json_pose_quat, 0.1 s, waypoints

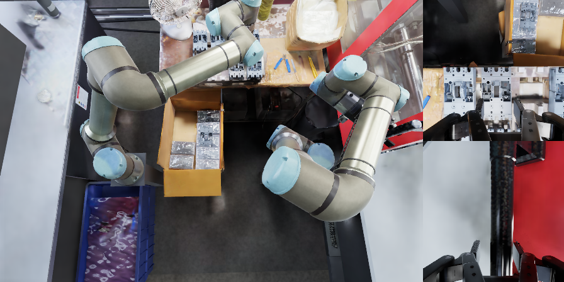R 35 -598 380, -69 -72 -1, 72 -69 0, 48. L 485 -124 216, 0 0 -100, 0 100 0, 45. Camera -143 21 1109, 24 -1 -97, -3 -100 0
{"right": {"position": [0.035, -0.598, 0.380], "rotation": [0.277, 0.652, 0.278, -0.649], "gripper": 0.048}, "left": {"position": [0.485, -0.124, 0.216], "rotation": [0.001, 0.001, 1.000, -0.001], "gripper": 0.045}}

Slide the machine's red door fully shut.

{"right": {"position": [0.033, -0.597, 0.379], "rotation": [0.275, 0.652, 0.278, -0.649], "gripper": 0.047}, "left": {"position": [0.484, -0.124, 0.216], "rotation": [-0.001, 0.000, 1.000, 0.000]}}
